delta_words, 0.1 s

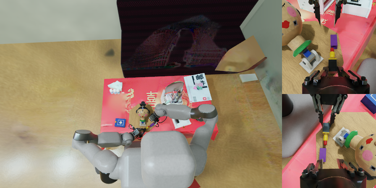R 86 1382 333, -17 98 -6, -66 -6 75, 37. L 7 1439 258, 48 79 38, 60 2 -80, 22. Camera 1491, -2 91 41, 100 2 0

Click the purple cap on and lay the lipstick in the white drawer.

R right 4 down 12 near 7 tipnear 1 cw 2 tipright 1 close 1 L down 2 near 5 tipnear 1 close 14
